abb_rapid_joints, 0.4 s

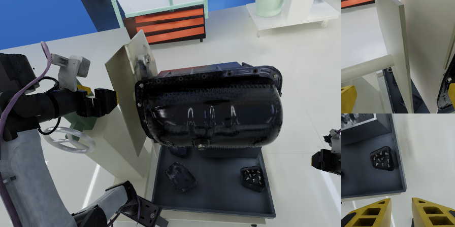R joints -1 107 62 -28 -15 -5, 381 -273 430, 28 25 -93, 15 -97 -21, 21. L joints 41 59 103 -85 32 24, 193 360 833, 83 2 -55, 2 -100 0, 94. Camera -13 -15 1122, 51 40 -76, 40 -89 -20
T_ROB_R: MoveAbsJ [-0.7,107.2,62.1,-28.1,-14.7,-5.3], vmax, fine, tool0;
T_ROB_R: g_MoveTo 20.6;
T_ROB_L: MoveAbsJ [40.5,58.6,102.9,-84.9,31.8,24.1], vmax, fine, tool0;
T_ROB_L: g_MoveTo 94.4;

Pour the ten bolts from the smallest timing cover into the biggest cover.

T_ROB_R: MoveAbsJ [1.2,117.7,60.3,-16.4,-17.8,-4.0], vmax, fine, tool0;
T_ROB_R: g_MoveTo 19.9;
